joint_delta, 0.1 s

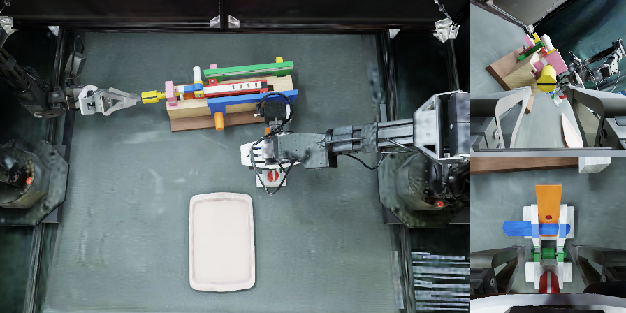R joints -5 12 27 -12 49 90, 59 -114 36, 17 2 -99, 6 -100 -1, 56. L joints 75 32 65 68 -93 -52, 187 207 90, 11 -99 0, -52 -6 85, 42. Camera -180 -17 993, 25 -1 -97, 1 -100 1

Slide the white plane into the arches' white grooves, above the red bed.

R499505505497491513501 L500500500500500500501
